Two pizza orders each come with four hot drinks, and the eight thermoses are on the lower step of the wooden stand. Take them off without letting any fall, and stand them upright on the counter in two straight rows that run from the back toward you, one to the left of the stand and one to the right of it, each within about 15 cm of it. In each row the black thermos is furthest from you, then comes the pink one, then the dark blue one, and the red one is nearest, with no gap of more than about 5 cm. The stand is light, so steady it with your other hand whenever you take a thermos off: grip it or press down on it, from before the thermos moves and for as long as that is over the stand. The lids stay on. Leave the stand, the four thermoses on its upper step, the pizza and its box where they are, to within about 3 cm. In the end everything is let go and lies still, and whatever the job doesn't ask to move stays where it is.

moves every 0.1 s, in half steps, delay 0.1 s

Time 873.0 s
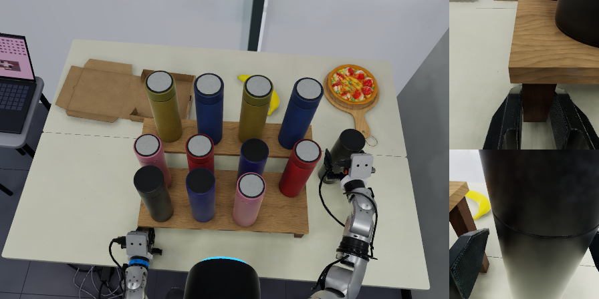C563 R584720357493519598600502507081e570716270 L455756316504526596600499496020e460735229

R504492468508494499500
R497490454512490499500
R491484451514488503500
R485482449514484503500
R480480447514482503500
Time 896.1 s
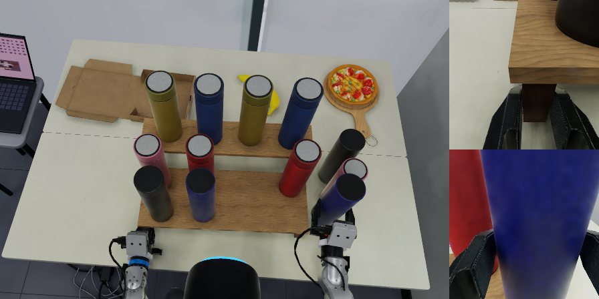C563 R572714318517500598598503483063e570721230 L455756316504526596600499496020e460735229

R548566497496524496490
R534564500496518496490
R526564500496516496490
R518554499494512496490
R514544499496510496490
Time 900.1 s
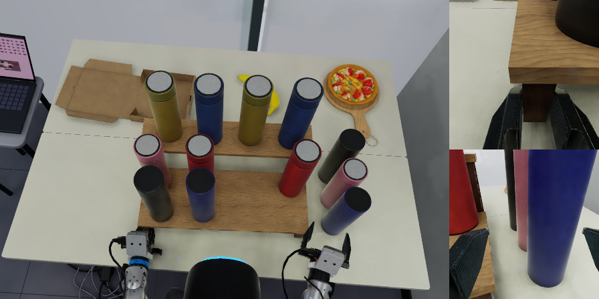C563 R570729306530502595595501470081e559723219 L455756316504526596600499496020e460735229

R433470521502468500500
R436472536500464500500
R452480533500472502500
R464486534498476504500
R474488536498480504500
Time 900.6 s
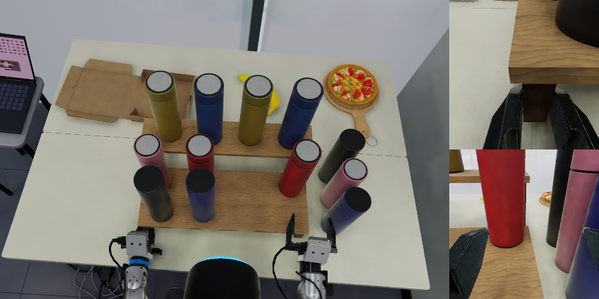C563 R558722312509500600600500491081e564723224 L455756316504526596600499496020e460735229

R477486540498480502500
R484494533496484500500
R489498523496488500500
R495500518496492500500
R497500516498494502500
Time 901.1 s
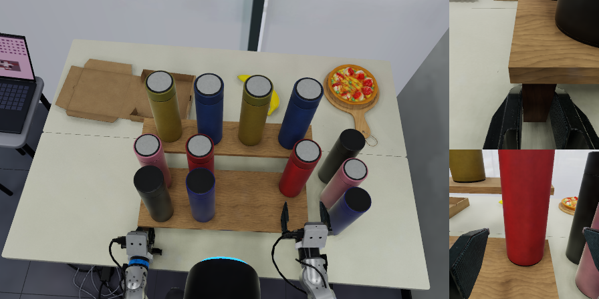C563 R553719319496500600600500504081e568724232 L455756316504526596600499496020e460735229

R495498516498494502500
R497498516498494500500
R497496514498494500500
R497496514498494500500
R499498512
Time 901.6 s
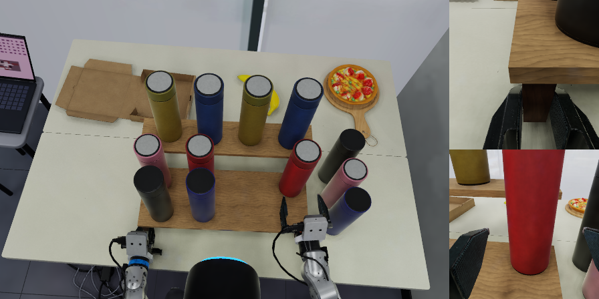C563 R552717323491500600600501509081e569724236 L455756316504526596600499496020e460735229

R501500508
hold
hold
hold
hold
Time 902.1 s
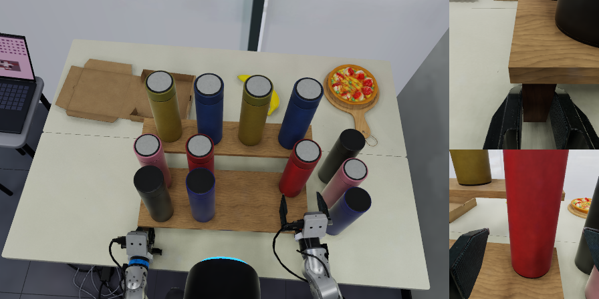C563 R552718324490501599599501510081e570724238 L455756316504526596600499496020e460735229

R499498518
R498498534
R497502552
R496512558
R497514542
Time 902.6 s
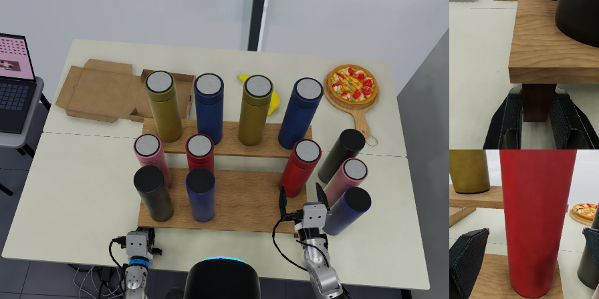C563 R552716331489499599599500511081e570725244 L455756316504526596600499496020e460735229

R496514534
R494510534
R494504528
R495508520
R497506516
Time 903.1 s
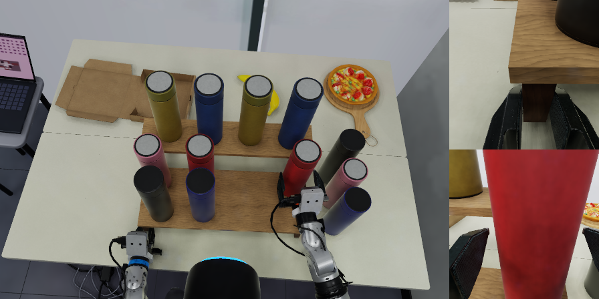C563 R551717339490501599599502510081e568726252 L455756316504526596600499496020e460735229

R495502512500500500460
R496500506500500500460
R496500502500498500460
R496500502500500500460
R496500502500500500460
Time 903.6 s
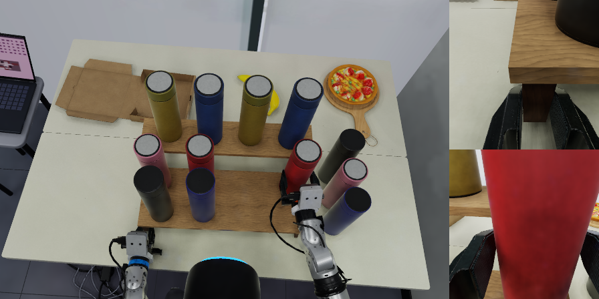C563 R551717340489501599599502511064e568726254 L455756316504526596600499496020e460735229

R498500500500500500460
R496492500
R498484500
R498470500
R500456500
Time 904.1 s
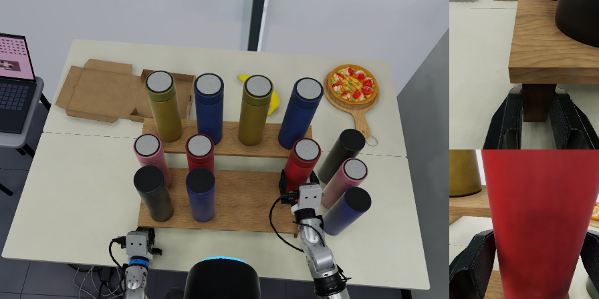C563 R551717341489504599599501511064e568726254 L455756316504526596600499496020e460735229

R500458500
R500464500508500501490
R500476500508500501490
R502476500508500499490
R500480500508500499490
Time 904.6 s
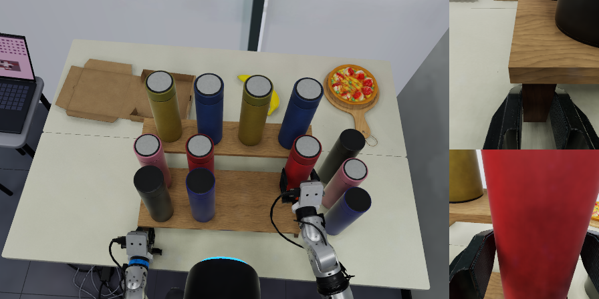C563 R551714341489505599599501511064e569724255 L455756316504526596600499496020e460735229

R500484500506500500490
R500492500
hold
hold
hold
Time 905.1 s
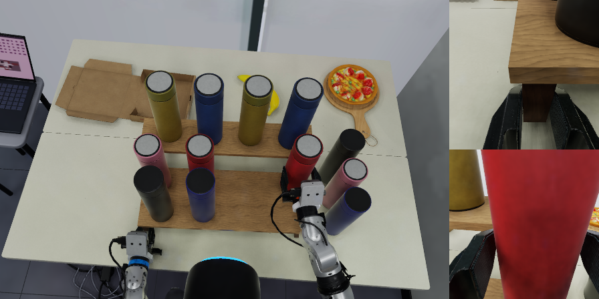C563 R551712341489502599599501511064e570724254 L455756316504526596600499496020e460735229

hold
R503502482
R506502464500498500490
R510502439
R513500427502496502490
R511494427
R515490429
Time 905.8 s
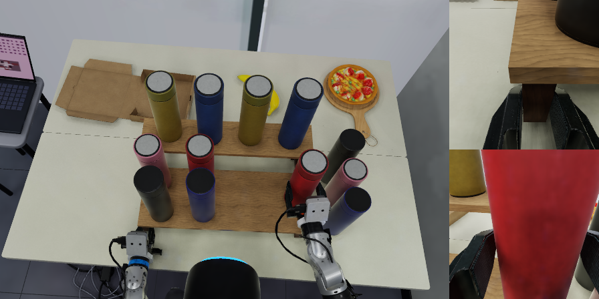C563 R553714330489503599599501511064e571723244 L455756316504526596600499496020e460735229

R517488427
R521492424
R527490424502504500490
R533490426504508500490
R530492438502508500490
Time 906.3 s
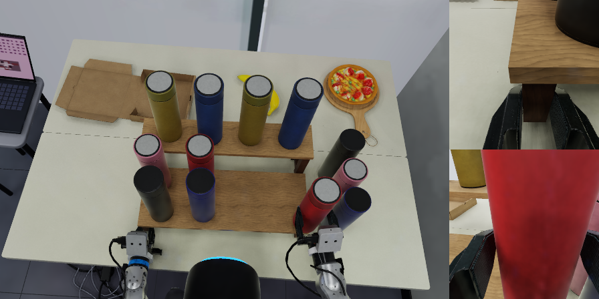C563 R558713313490502599599501510064e570718225 L455756316504526596600499496020e460735229

R533494450502508500490
R537500455502510500490
R545510459500514502490
R548516463498516502490e480478465
R546528471496516500490e484484475
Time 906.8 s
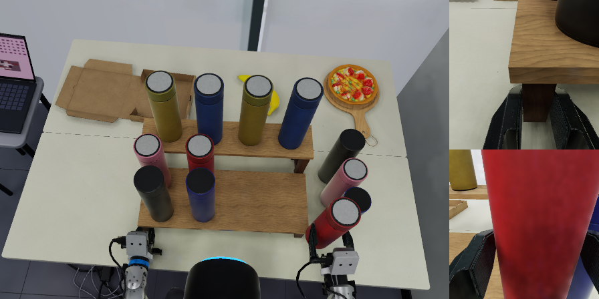C563 R566712303497499600600502503064e564714214 L455756316504526596600499496020e460735229

R546534475496516500490
R549550479496518500490
R553568478494522502490
R547578485492520503490
R534574492492516503490
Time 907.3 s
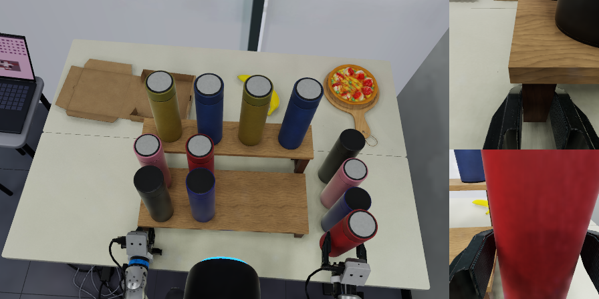C563 R576718300510498599599502490064e560715212 L455756316504526596600499496020e460735229

R524566494492512501490
R520558493492510503490
R513548491494508502490
R507544491494504502490
R503538492494502502490
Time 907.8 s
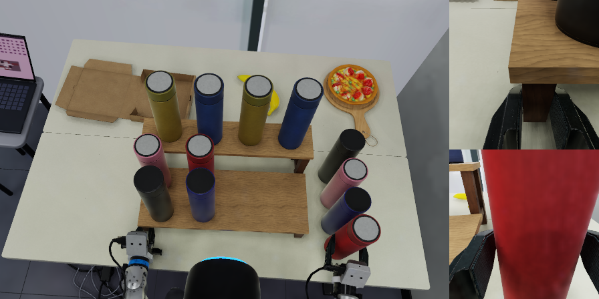C563 R581728300518498598598502482064e557720215 L455756316504526596600499496020e460735229

R501536492492502503490
R499534492494502502490
R499534492494502502490
R499534492494502502490
R497530490494500502490
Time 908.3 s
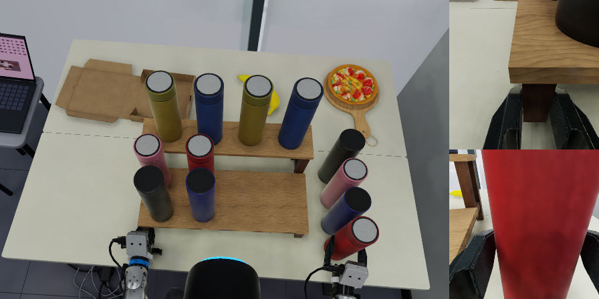C563 R582732300519498598598502481064e556722216 L455756316504526596600499496020e460735229

R495524490494500502490
R495518492494500502490
R495516492494500502490
R497514492494500502490
R495514492494500502490
R498512494
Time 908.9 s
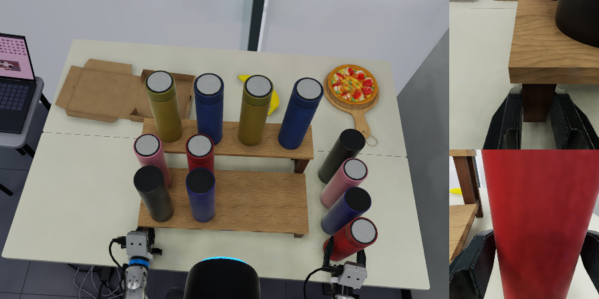C563 R582734300519499598598502481064e556723217 L455756316504526596600499496020e460735229

R498510496
R500506496
R500504498
hold
hold
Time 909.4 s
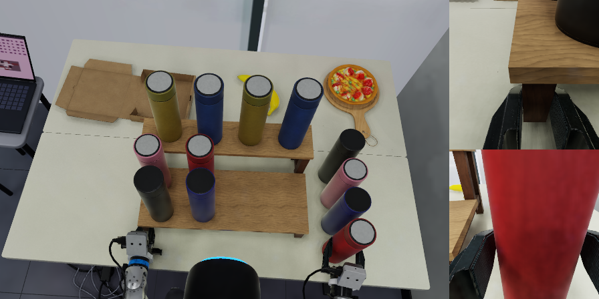C563 R581735299519501598598502481064e555723216 L455756316504526596600499496020e460735229

hold
R500500500500500500519 L500502502500500500527
R500500500500500500519 L500502502500500500527
R500500500500500500516 L502500502500500500522
R500504500
R500504500
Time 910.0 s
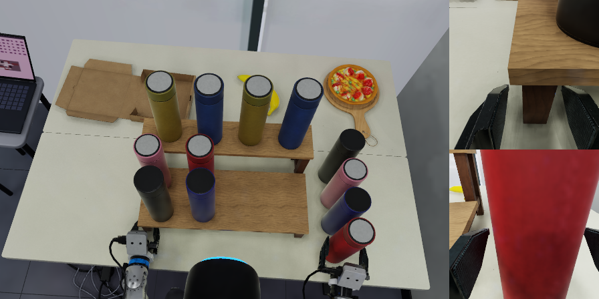C563 R581734299519500598598502481081e555723216 L455756316504527596600499497046e460735229

hold
hold
R497504490498502500500 L499496484
R493506480496504500500 L498494468
R488510471496504502500 L499490462
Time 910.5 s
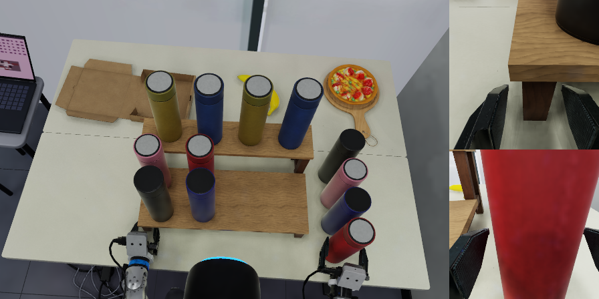C563 R581735299520501598598502480081e555722215 L454756314503527596600499497046e461734228

R486510469496504502500 L500488468
R484510467494506502500 L500484472504504498500
R480510467494504500500 L500482474
R476512468494504500500 L499474478502506500500
R474514468494502502500 L497470482502508500500
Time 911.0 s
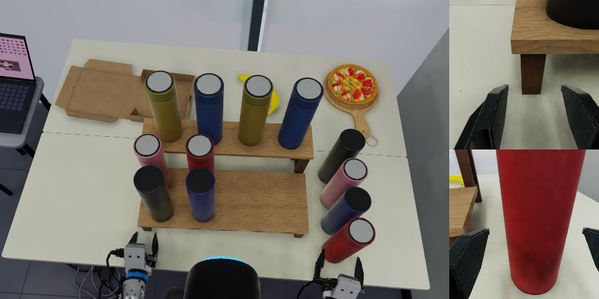C563 R578738291524506597597502476081e550720210 L455754307505527596600499495046e461730221

R466518472492500503500 L499468488500510500500
R460520477490500503500 L497470492500508498500
R445526484488494503500 L500468494500510498506
R435532490484490505500 L498470494502510498506
R432536507484486505493 L500456498504514498513
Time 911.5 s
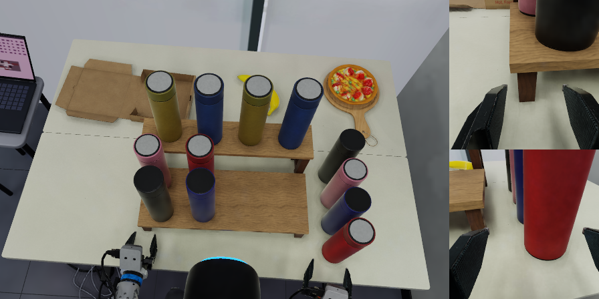C563 R569743286523515596597502476081e544717207 L455747305514526596599500485051e457727219

R433536519484484505493 L502442502506518498510
R446534532488482505478 L504426506510524497518
R456530537490482505481 L506418506512526495513
R470524532490484503489 L502430506512520495507
R478526526490488503488 L502438504510516495510
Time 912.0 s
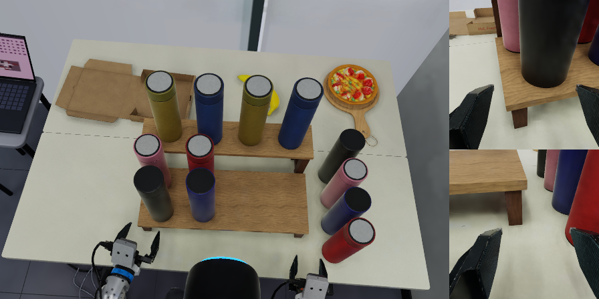C563 R559749293511522597599502488057e544720210 L457732306532519593595500468072e449725220

R484520525492488503490 L500446504510514495509e465484510
R486516525494490502494 L500450504508514495505e463482511
R487516519492492503500 L496458504508512495500
R491514513494494502500 L492468505506506496500
R491512511496494502500 L492476503504504498500
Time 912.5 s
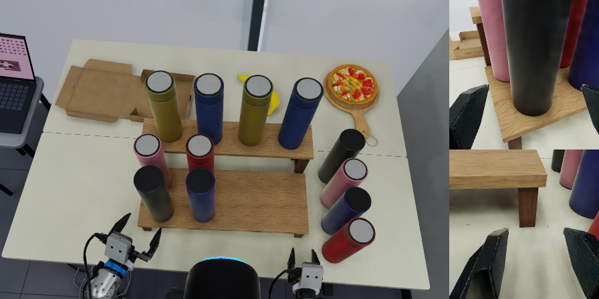C563 R558751298506525597600501494047e547723213 L459723307542513590591500458080e443723223

R491510509496494502500 L492480503504502498500
R493508509496496502500 L492480503504502498500
R493508509496496502500 L492480503504504498500e482486503
R493506509 L492480503e480482501
R493506509498494502500 L490480503504502498500
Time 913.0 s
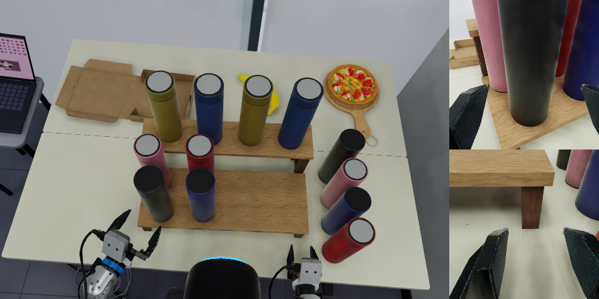C563 R557752300504527596600501496047e549724215 L460719307546510588588499453080e441722224

R492506505 L488486503
R494504502 L488492501
R496504500 L488494503
R496502500 L488494503
R496502498 L488496503
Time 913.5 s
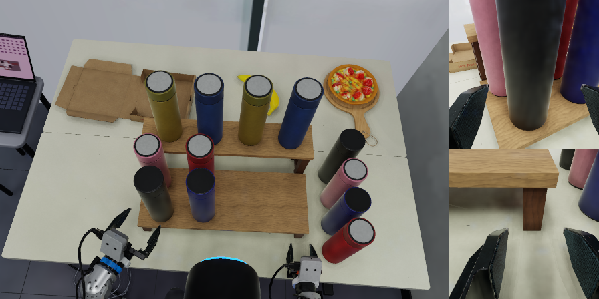C563 R557752301502528596600501498047e550725216 L460718307548508587588499452080e439721224

R496502498 L488498501
R496502498 L492498501
R496502500 L494498500
hold
hold
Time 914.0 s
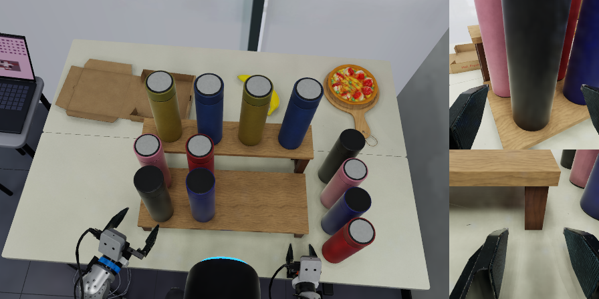C563 R557753301501528596600502498047e550725216 L458717308547508588588499453080e439720224

hold
hold
R501502514 L507500508
R504506530 L513500515
R505508548 L520502527
R508510554 L526506532
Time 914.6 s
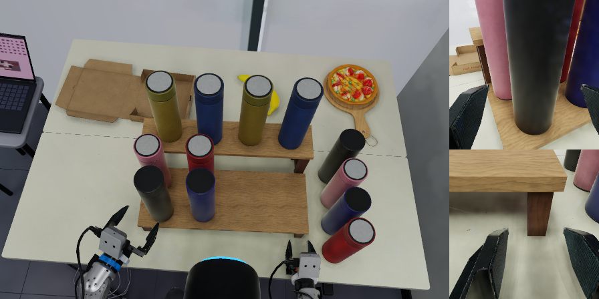C563 R556753304500527596600502499047e550726218 L459717309546507588589500454080e439721227

R507508546 L529510540
R508508534 L527514544
R509504515496502500460 L523516543
R507502508498502500460 L520516537e489502541
R506500502500502498467 L516514527e490498529
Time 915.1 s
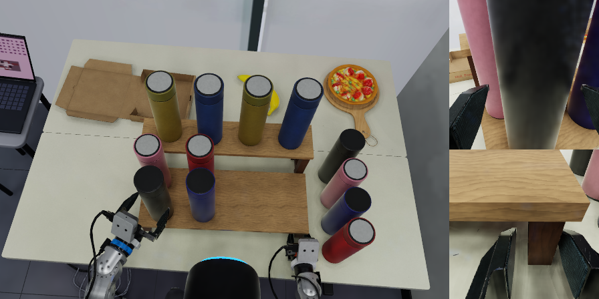C563 R557754312500529596600502499027e552730226 L464717318547507588588499453080e436724236

R502496502502502500481 L513510519
R502496502502502500481 L509504511500500498460
R502496504502502500481 L506500506500500500460
R502496504 L504500502500500500460
R502498502 L504498502500500500460
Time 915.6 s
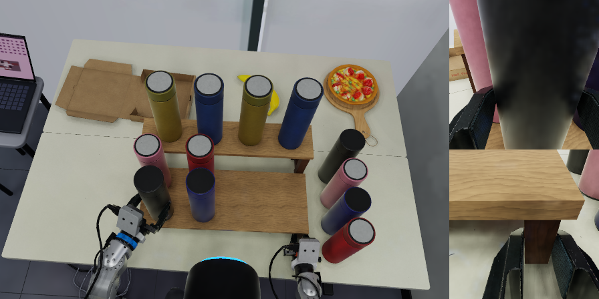C563 R557754312501529596600502498020e552730226 L466719321547508588588498453064e435724240

L504498502502500500460
L504498502500502502460
L504490502
L502484502
L500484500
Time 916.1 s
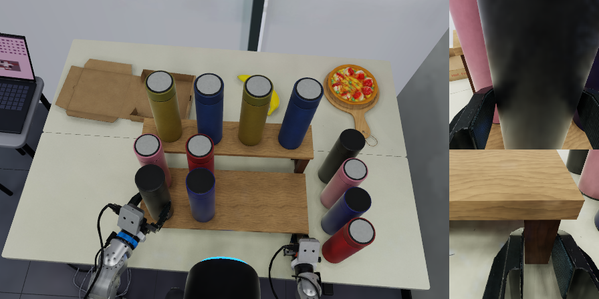C563 R557754312501529596600502498020e552730226 L466719321547509588588499453064e435724240

L500478500
L500474500506500498490
L500468500508500497490
L498466502508498499490
L498466502506500500490e486484507
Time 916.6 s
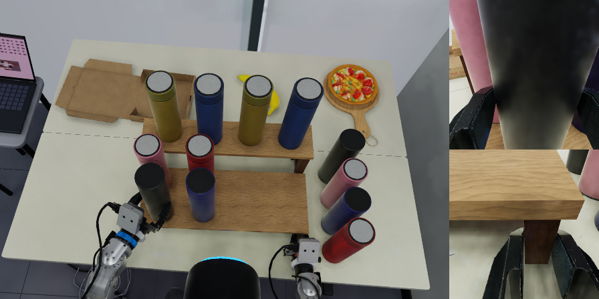C563 R557754312501529596600502498020e552730226 L466717321547511588588498453064e434723241

L500474502506500500490e488486505
L500480502506500498490
L498482502508498497490
L500484502508500497490
L498484502508500499490
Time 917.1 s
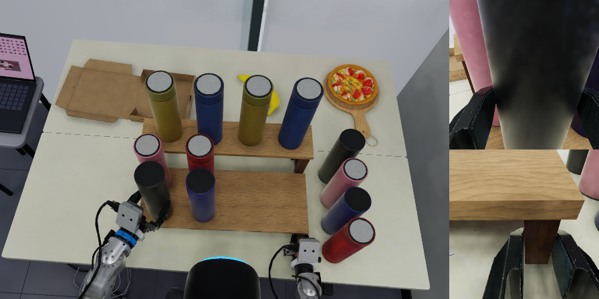C563 R557754312501529596600502498020e552730226 L466715321547511588588498453064e432721242

L498486502506500500490
L498490502
L498492502
L498494500
L500494500
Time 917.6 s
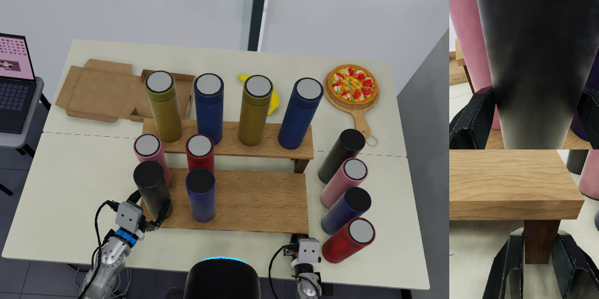C563 R557754312501529596600502498020e552730226 L466714321547509588588499453064e432721242

hold
hold
hold
hold
L482500503
L464500504500498500490
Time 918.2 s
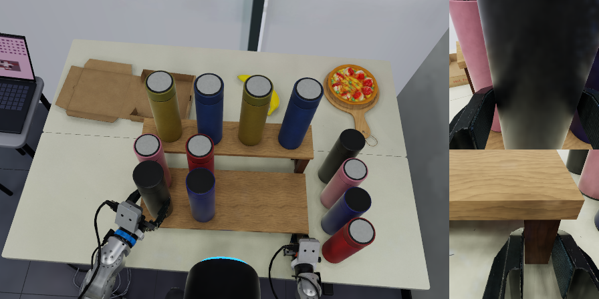C563 R557754312501529596600502498020e552730226 L466713321547508588588499453064e432721242

L437502512500494500490
L421500519500490500490
L433500519500490500490
L436502528500490500490
L436502536502490500490
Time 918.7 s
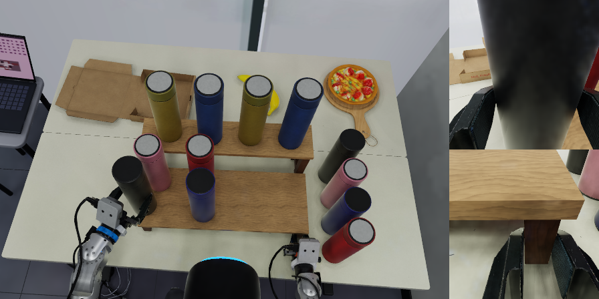C563 R557754312501529596600502498020e552730226 L454713324544509589590498456064e431719243

L440504536502490502490
L447516544498490502490
L449518553498490502490
L452518555498488502490
L460530557496486500490
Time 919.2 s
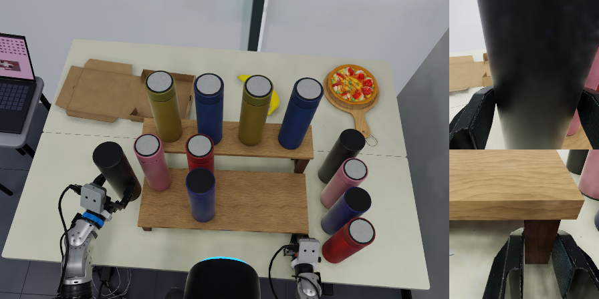C563 R557754312501529596600502498020e552730226 L443714334537507593593499463064e430719250

L468538562496486500490
L472540568498486502490
L478550568496486502490
L484554567496486504490
L490552567496486504490
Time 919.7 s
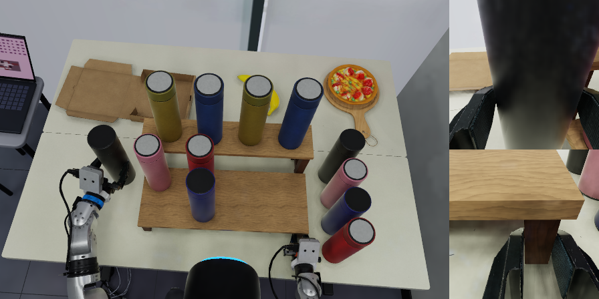C563 R557754312501529596600502498020e552730226 L437722350527507596596497474064e434720262

L494552559498488504490
L499548546498490504490
L500542536498492504490
L504528530500496506490
L504516526500496504490
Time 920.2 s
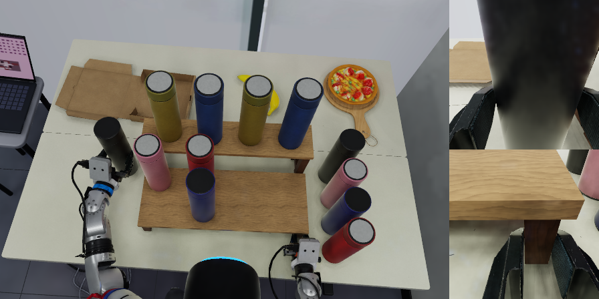C563 R557754312501529596600502498020e552730226 L436731359518509598598497482064e439722272

L505512518
L509512511
L511510509
L511506509504504504490
L513504509504504504490
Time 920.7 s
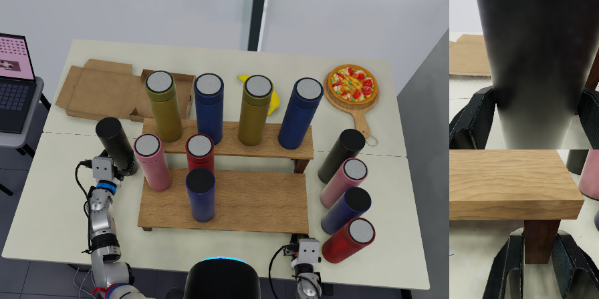C563 R557754312501529596600502498020e552730226 L435736362515510598599497485064e442722275

L511508509
L513506507
L512506505
L512506503
L512506503
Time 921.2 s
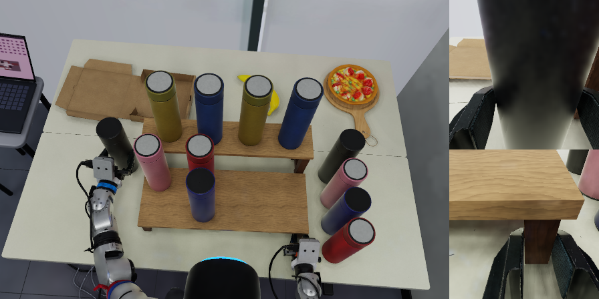C563 R557754312501529596600502498020e552730226 L435736363515507599599498485064e443722277

L512504503
L510504501
L508504501
L506504500
L504504500
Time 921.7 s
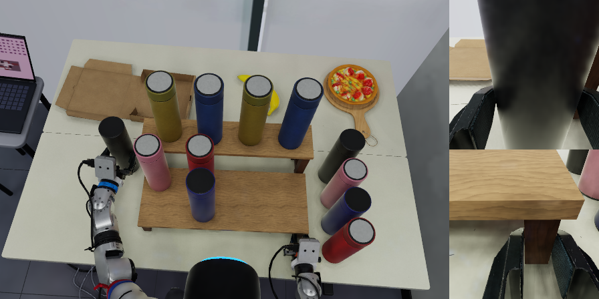C563 R557754312501529596600502498020e552730226 L436736363516508598599499484064e443721277

L502504500
hold
hold
hold
hold
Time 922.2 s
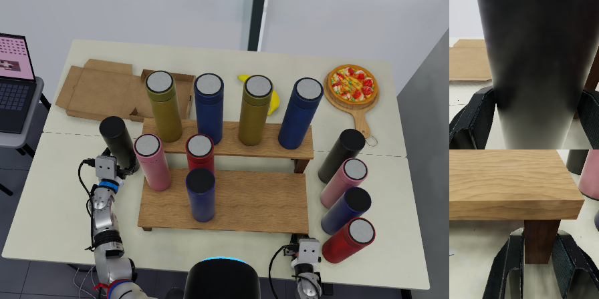C563 R557754312501529596600502498020e552730226 L437736363517508598599499483064e444721277

L500502498498498500519
L500502500498498500519
L500502500500500500516
L496494500
L496492500
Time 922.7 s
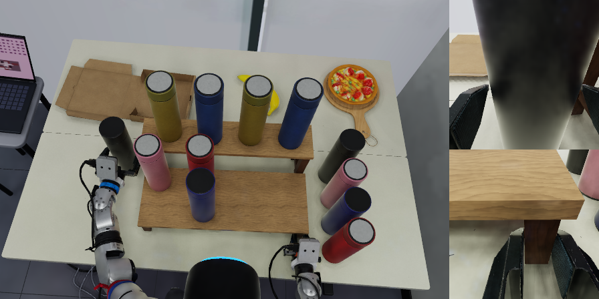C563 R557754312501529596600502498020e552730226 L437738363517510598599498483081e444722277

L498490502
L498494500
L497490490500504500500
L497482482500510500500
L492480474498512500500
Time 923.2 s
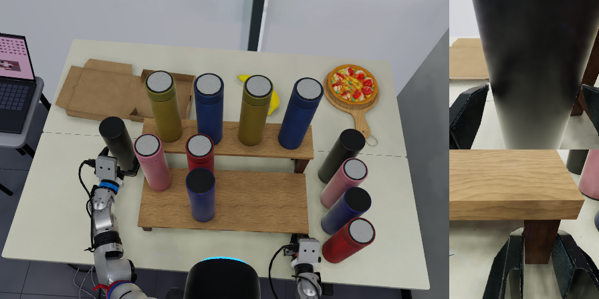C563 R557754312501529596600502498020e552730226 L436736362519509598598500481081e442721276

L492480472496514498500
L490478469496514498500
L490474467496516496500
L492470464496516496500
L491468462496518498500
